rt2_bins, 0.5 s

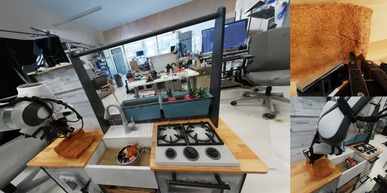R 651 299 80, 15 28 -95, 3 96 29, 9. Camera 334 -305 403, 90 24 -37, 17 -96 -21

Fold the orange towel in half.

0 127 85 124 141 128 128 255
